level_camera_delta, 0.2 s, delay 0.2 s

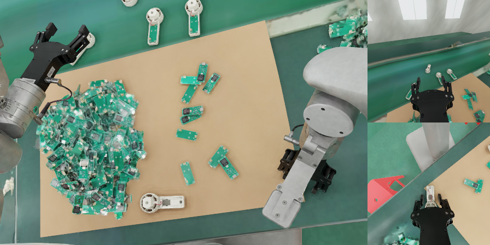R 31 680 69, -16 94 -30, -88 0 48, 49. L -381 502 343, 23 29 93, 97 -3 -24, 71. Camera 701, -27 93 27, 96 28 0

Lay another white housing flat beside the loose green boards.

R500501500500500500468
